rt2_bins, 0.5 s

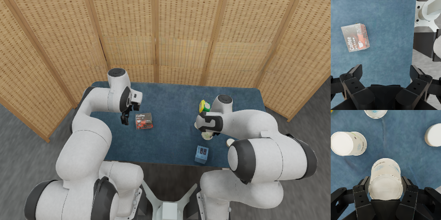R 357 -226 134, 0 2 -100, -62 -78 -2, 57. L 322 247 300, -2 1 -100, -100 2 2, 85. Camera -195 23 1152, 56 3 -83, 6 -100 1

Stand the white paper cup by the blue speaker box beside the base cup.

0 128 128 104 128 128 128 84 128 128 128 128 128 128 0
